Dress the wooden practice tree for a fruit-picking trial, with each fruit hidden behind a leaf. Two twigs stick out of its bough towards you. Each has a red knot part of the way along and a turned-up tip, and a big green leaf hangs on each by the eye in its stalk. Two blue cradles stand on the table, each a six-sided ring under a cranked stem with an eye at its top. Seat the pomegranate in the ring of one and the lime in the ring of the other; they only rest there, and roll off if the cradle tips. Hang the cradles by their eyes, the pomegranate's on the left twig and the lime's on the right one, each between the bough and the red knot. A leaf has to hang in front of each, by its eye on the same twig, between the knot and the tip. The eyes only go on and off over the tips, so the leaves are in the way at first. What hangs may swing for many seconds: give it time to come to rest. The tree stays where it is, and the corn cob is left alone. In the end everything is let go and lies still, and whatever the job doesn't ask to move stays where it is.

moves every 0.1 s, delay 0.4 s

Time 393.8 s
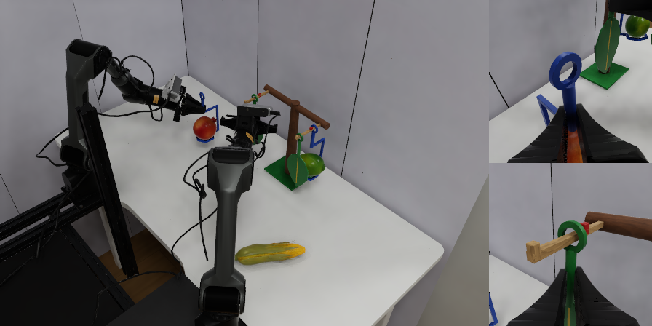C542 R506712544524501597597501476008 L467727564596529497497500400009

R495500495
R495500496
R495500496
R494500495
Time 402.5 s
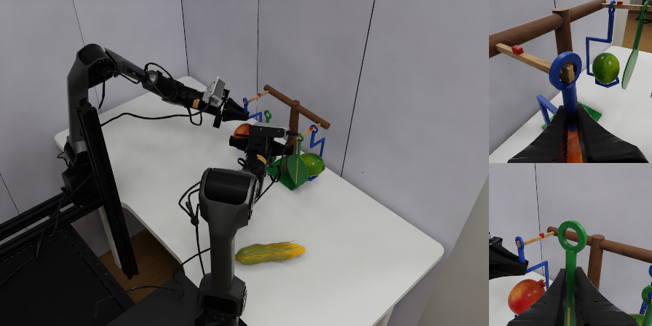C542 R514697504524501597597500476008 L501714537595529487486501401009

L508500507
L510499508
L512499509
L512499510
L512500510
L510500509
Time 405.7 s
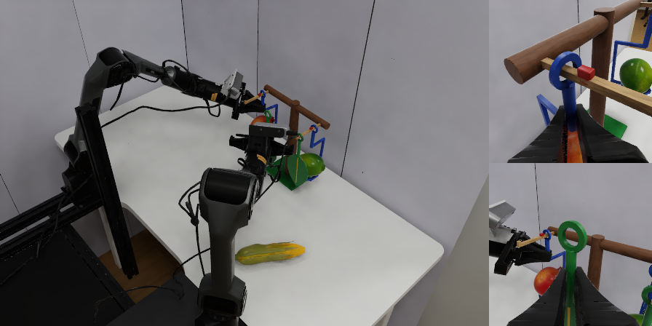C542 R514697504524501597597500476008 L514715548595529488487501401009

hold
hold
hold
hold
L500500500500500499522
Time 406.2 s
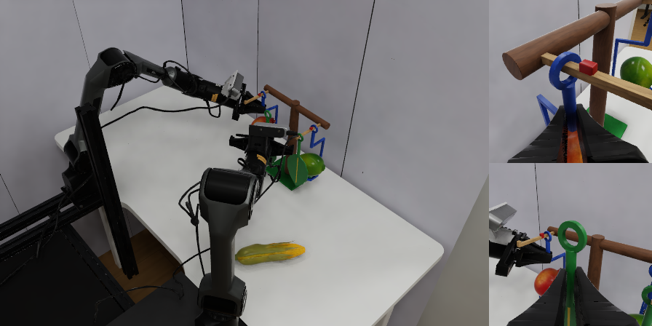C542 R514697504524501597597500476008 L514715549595530488487501401009

L500500500500500499522
L499501499500500500516
L499501498
L499501498
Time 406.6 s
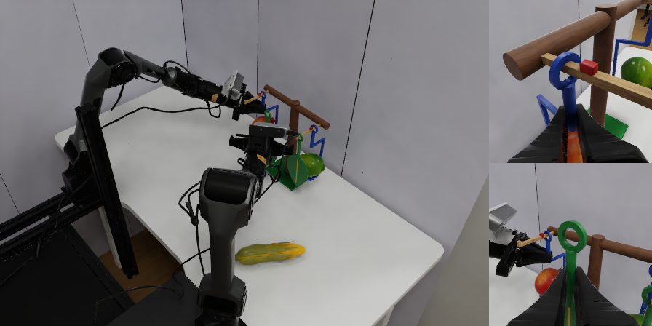C542 R514697504524501597597500476008 L514715549595529488487501401012

L499501498
L499501498
L499501498
hold
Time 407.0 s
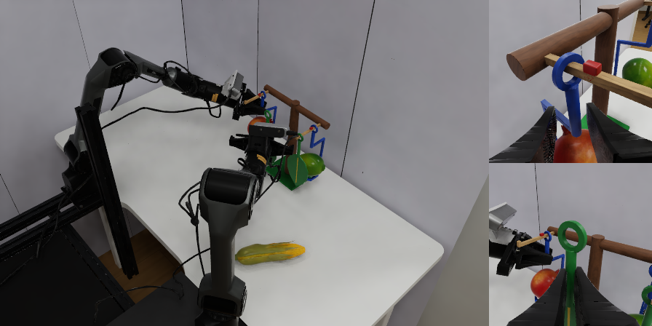C542 R514697504524501597597500476008 L514715549595528488487501401030

hold
hold
hold
hold
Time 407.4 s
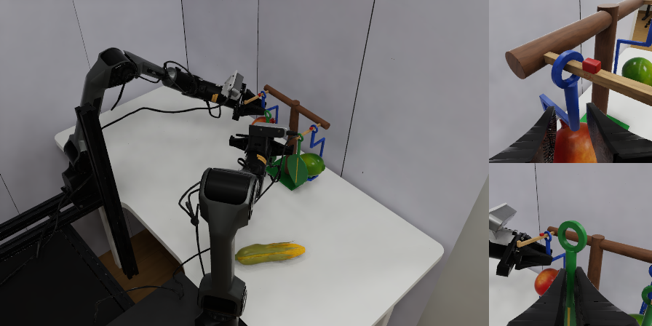C542 R514697504524501597597500476008 L514716549595529488487501401030

hold
hold
R496502506 L495498501
R492505512 L489497502
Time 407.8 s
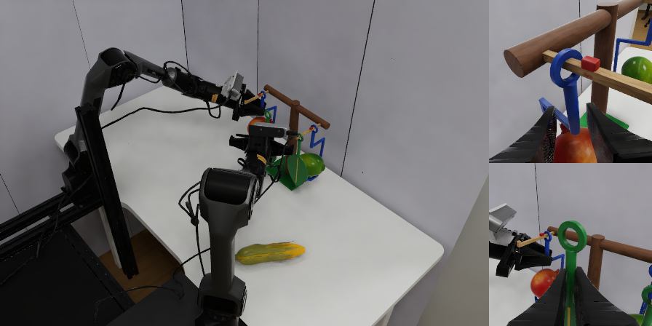C542 R514697504524501597597500476008 L514716549595529488487501401030

R485509522 L481496502
R480508531502499499493 L477495504
R480505531503499499493 L478495504
R480505533503500499493 L475497504
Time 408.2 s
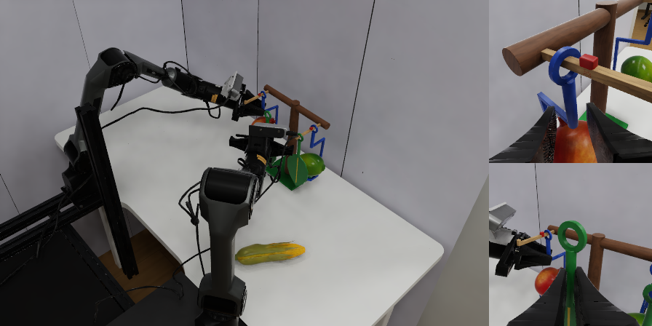C542 R514698504524502597597500476008 L513716549595529488487501401030

R479506534503500499493 L471499505
R478507536503500498493 L468500505
R484503526503500498493 L477499504
R483503526503500498493 L475498506500496499500
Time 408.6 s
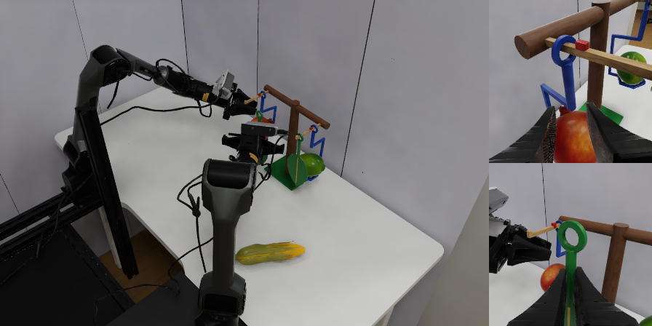C542 R508704513524503597597501476008 L506715550595529488487500401030

R483502527503500499493 L474498507500493499500
R482502528503500499493 L473498509500491499500
R485501521 L480497509500492499500
R489499515 L483496509500490499500
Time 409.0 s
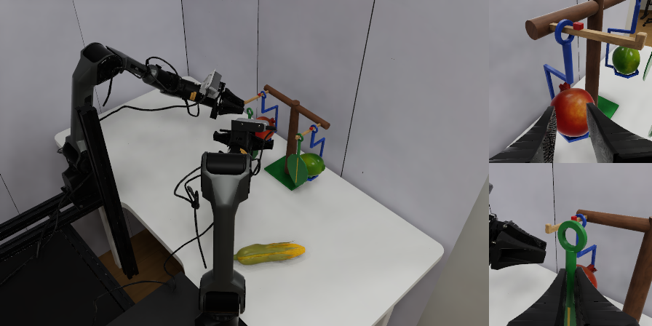C542 R502709523524503597597501476008 L497716551595529488488500401030

R492497512 L484497509500488499500
R493495510 L484498510500487500500
R494494509 L487499510500488500500
R494494507 L491499509500491500500
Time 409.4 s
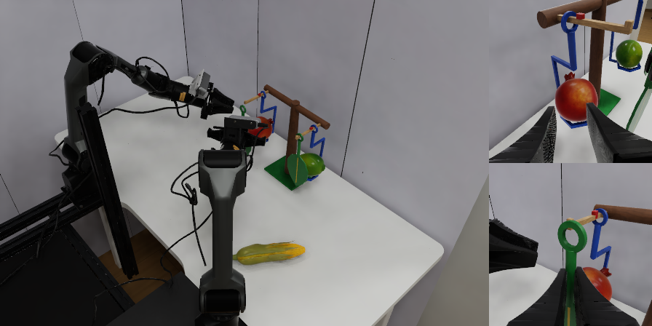C542 R497712531524503597597502476008 L489716552595529495495500400030

R496493505 L492500508500492500500
R496493503 L492500507500493500500
R497493502 L492500507500492500500
R497493502 L492499507500492500500
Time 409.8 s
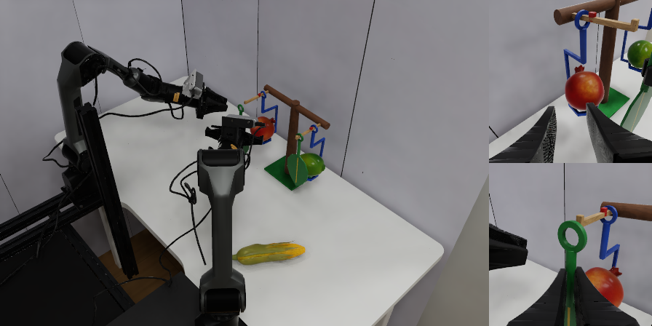C542 R496713533524502597597501476008 L484715554595529506506500400030

R497493502 L494499506500494500500
R497493502 L496499504500496500500
R498495501 L499500502
R499497501
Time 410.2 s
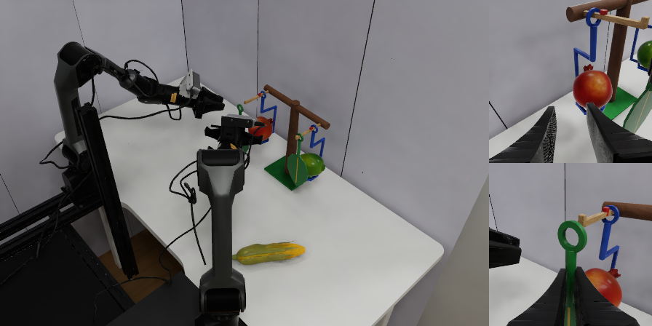C542 R496713534524502597597501476008 L481715556595529513514500401030

hold
hold
hold
hold
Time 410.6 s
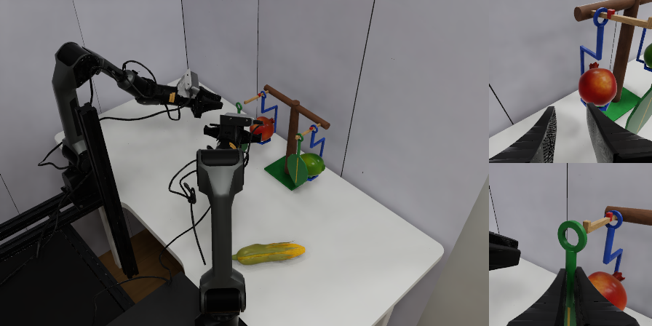C542 R495712534523501597597501477008 L480715557594529516517501401030

hold
hold
hold
hold
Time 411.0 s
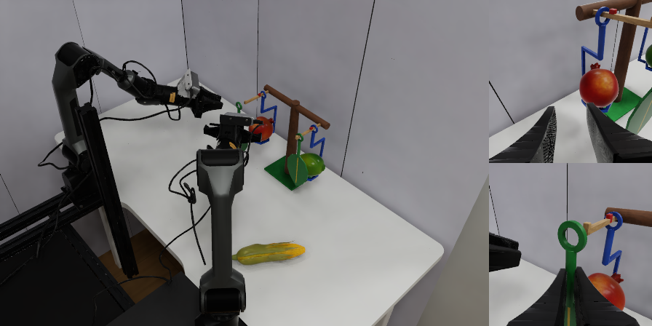C542 R495712534524501597597501476008 L480715557594529517518500402030

hold
hold
hold
hold
hold
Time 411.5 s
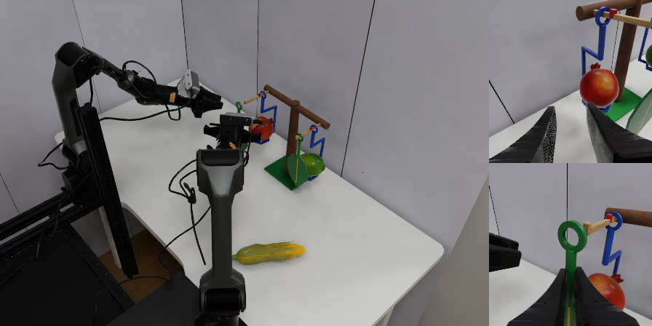C542 R495712534524500597597501476008 L480715557594529517518500402030

hold
hold
hold
hold
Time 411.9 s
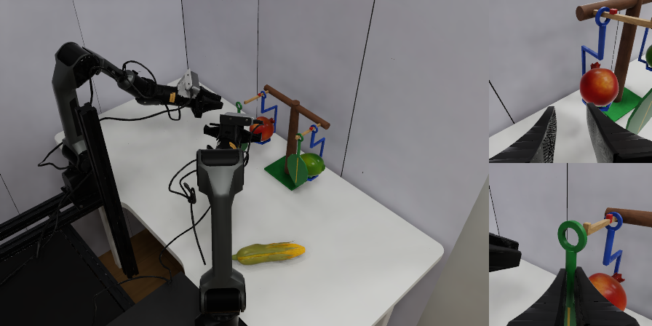C542 R495712534524500597597501476008 L480715557594529517518500402030

hold
hold
R503500502
R506500503
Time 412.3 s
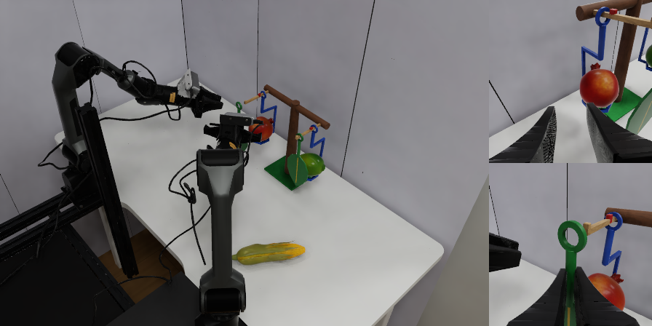C542 R495712534524500597597501476008 L480715557594529517518500402030

R507500503
R507502504
R508504506
R507505506
R506506505
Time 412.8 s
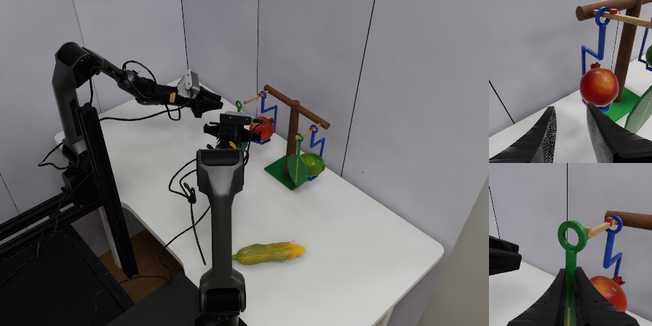C542 R495710535524499597597501476008 L480715557594529517518500402030

R504506503
R504506503
R503506502
R502506501
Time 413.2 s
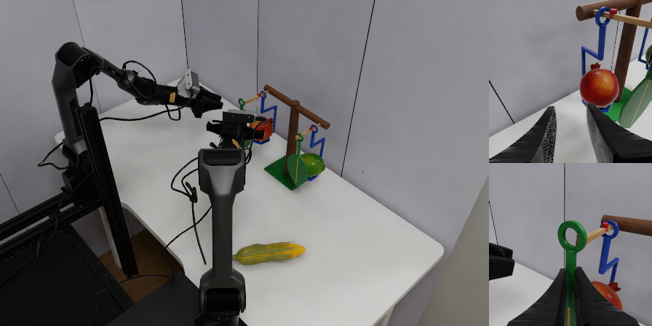C542 R497710536524498597597500476008 L480715557594529517518500402030

R502506501
R501506501
R502506501
R501505500
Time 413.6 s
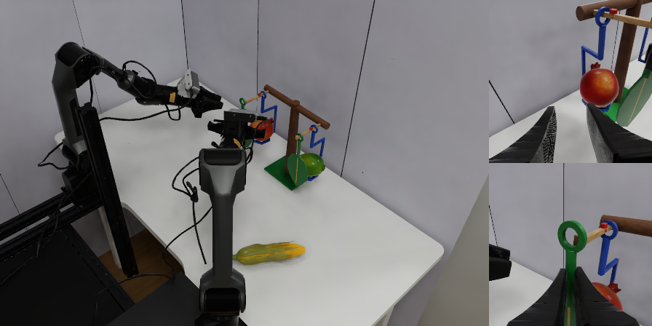C542 R498710537524499597597500476008 L480715557594529517518500402030

R501503500
hold
hold
hold
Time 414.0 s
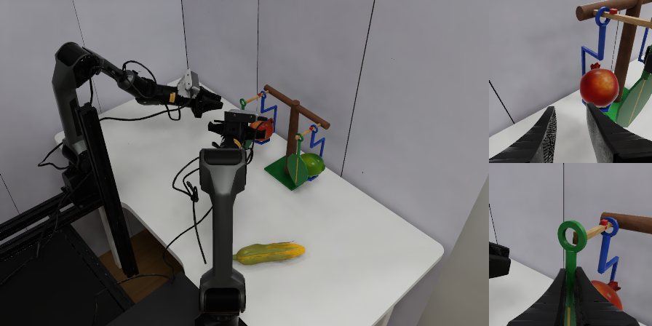C542 R498711537523500597597500477008 L480715557594529517518500402030

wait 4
R501501501
R501501502
R502501503
R503499503
R504498504
R503498503
R504498503
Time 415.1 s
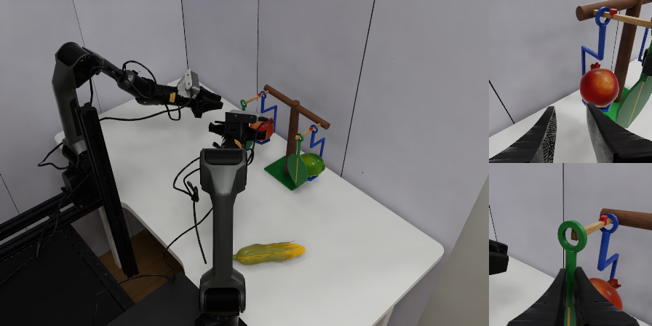C542 R498712537523501597597500477008 L480715557594529517518500402030

R502499502
hold
hold
hold
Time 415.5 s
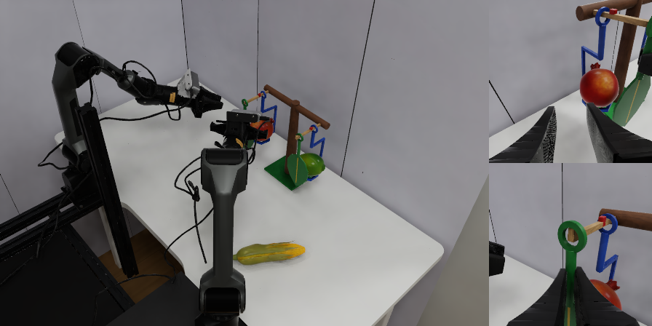C542 R499712538523501597597500477008 L480715557594529517518500402030

R502498502
R503498503
R505500504
R504501504
R503504503
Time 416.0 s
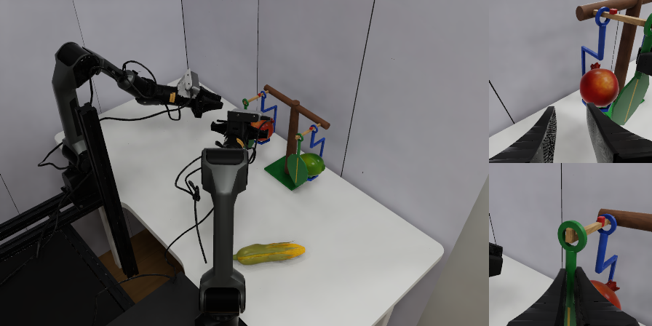C542 R500712539523501597597501477008 L480715557594529517518500402030

R502504502
R501503501
hold
hold
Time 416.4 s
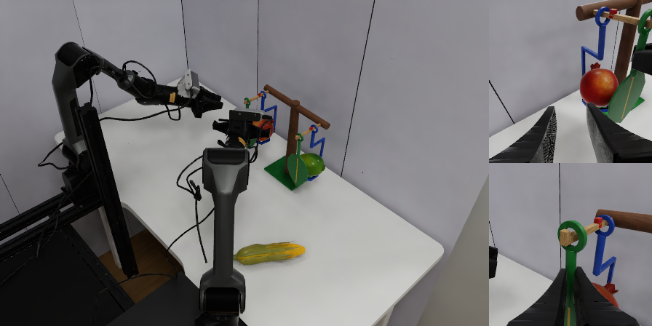C542 R501712540523501597597501477008 L480715557594529517518500402030

hold
hold
hold
hold
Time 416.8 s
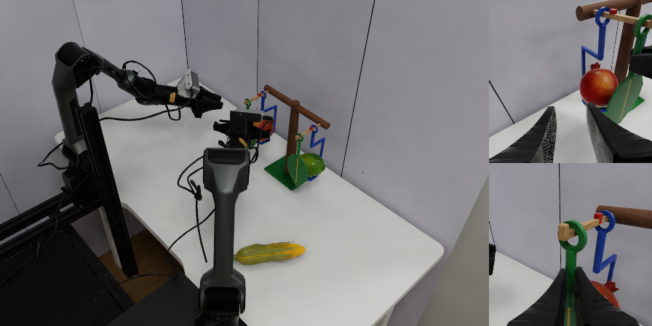C542 R501713540523501597597501477008 L480715557594529517518500402030

hold
R500500500501500500523
R500499500501500500523
R500500500500500500517
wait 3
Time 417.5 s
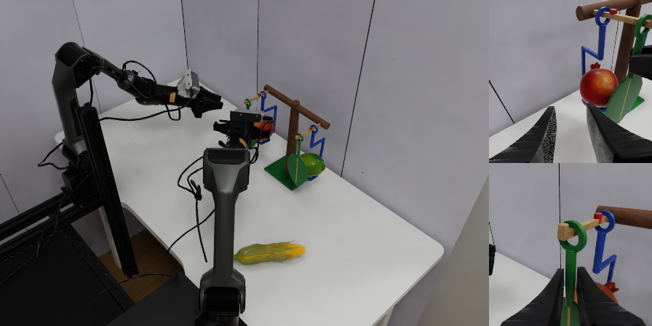C542 R502713540523500597597501477021 L480715557594529517518500402030

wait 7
R498498495
R495498490
R494498482
R493497475
R491497467
R490497464
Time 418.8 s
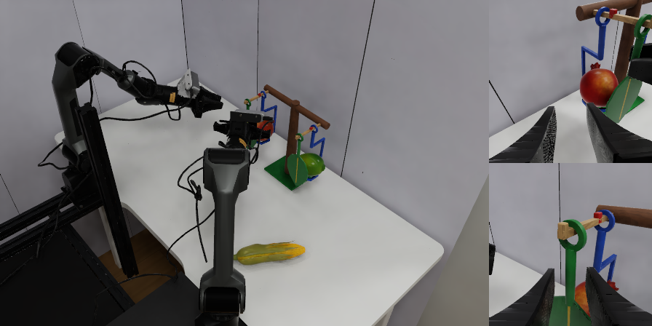C542 R502713540523501597597501477030 L480715557594529517518500402030

R491497469
R493496473
R494495477
R495495479
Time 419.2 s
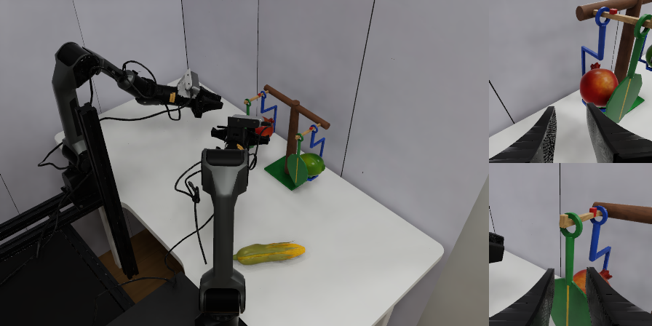C542 R500713532523502597597500477030 L480715557594529517518500402030

R495495482
R495496485
R496497487
R497497488
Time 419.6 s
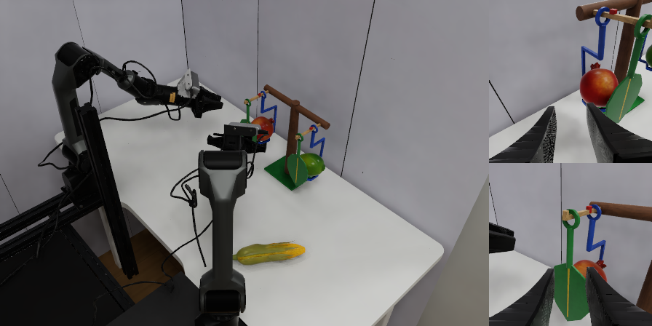C542 R498712524523501597597500477030 L480715557594529517518500402030

R497497489
R497497489
R497497489
R498498492
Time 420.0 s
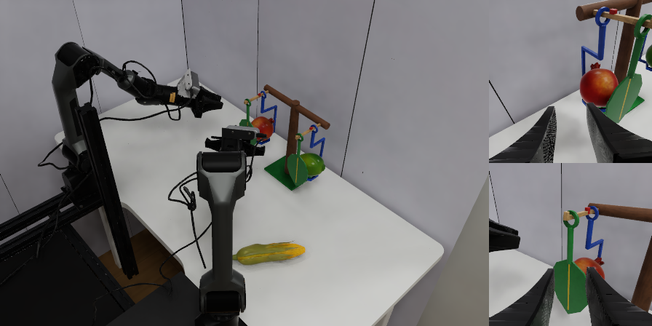C542 R497712520523501597597500477030 L480715557594529517518500402030

R498498495
R498499496
R498499497
R499499497
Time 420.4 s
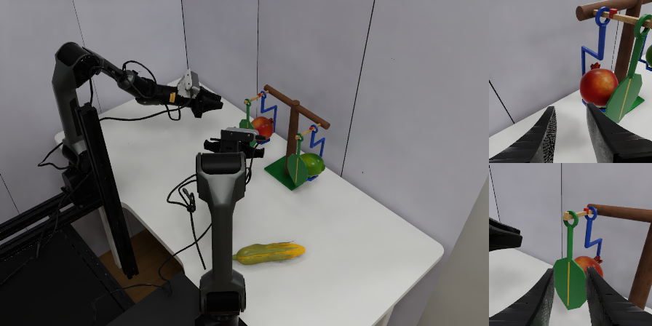C542 R496711517523501597597500477030 L480715557594529517518500402030

R499499497
R499499497
R499499498
hold
hold
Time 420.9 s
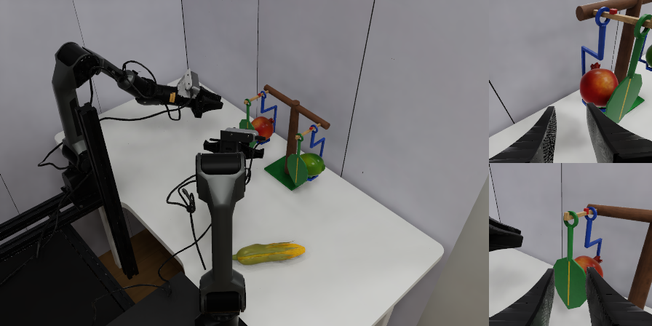C542 R496711517523501597597500477030 L480715557594529517518500402030

hold
hold
hold
hold
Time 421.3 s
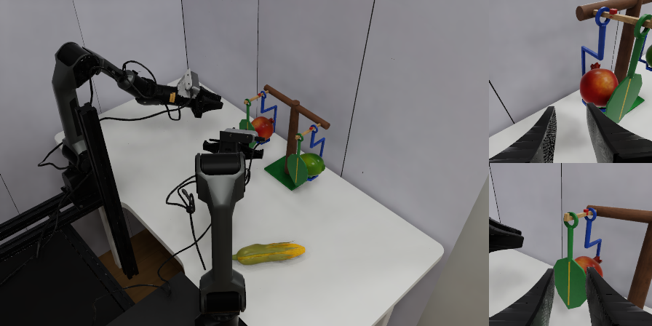C542 R496711516523500597597500477030 L480715557594529517518500402030

hold
hold
hold
hold
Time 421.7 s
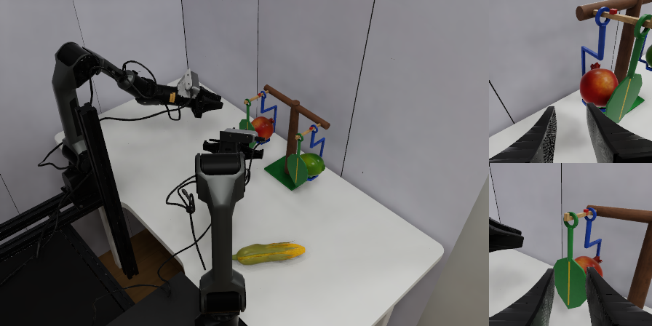C542 R496711516524500597597500476030 L480715557594529517518500402030

hold
hold
hold
hold
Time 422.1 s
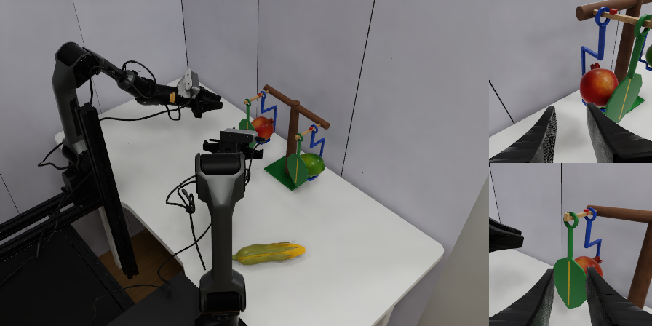C542 R496711516524500597597500476030 L480715557594529517518500402030

hold
hold
hold
hold
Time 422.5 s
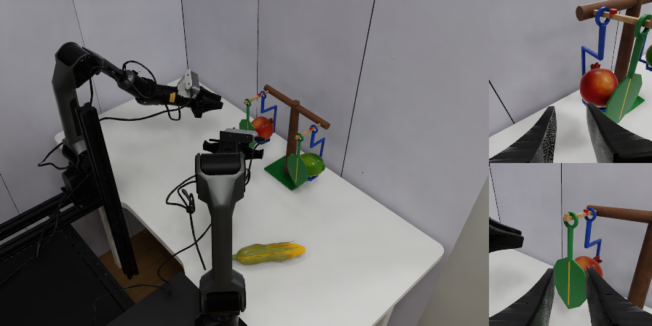C542 R496711516524500597597500476030 L480715557594529517518500402030

hold
hold
hold
hold
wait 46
done
